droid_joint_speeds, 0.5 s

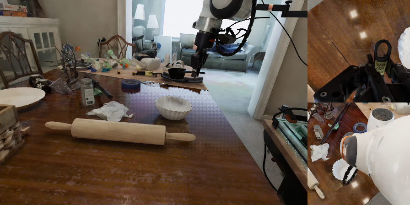R joints -4 0 -26 -141 5 148 -13, 438 -248 148, 9 -2 -100, 37 93 1, 22. Camera 464 515 332, 17 -90 -41, -97 -22 7

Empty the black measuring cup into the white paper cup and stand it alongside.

[0.08, 0.08, 0.10, 0.26, 0.16, -0.55, 0.66, 1.00]
